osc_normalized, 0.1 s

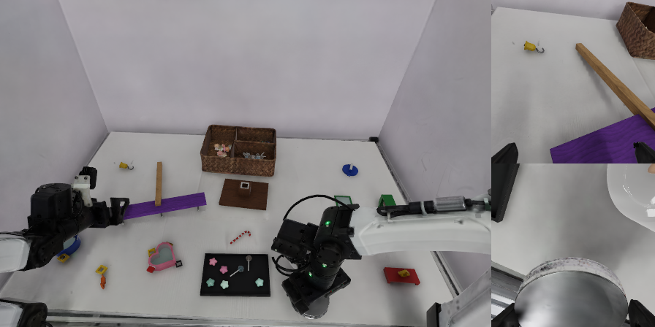R 106 -166 59, -1 -1 -100, 50 -87 1, 85. L 322 355 104, 87 -15 -47, -10 -98 15, 93. Camera -163 -11 691, 75 0 -67, 2 -100 2

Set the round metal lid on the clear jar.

[-0.013, -0.017, 0.068, 0.009, -0.020, 0.070, -0.56, 0.000, 0.000, 0.000, 0.000, 0.000, 0.000, -1.00]
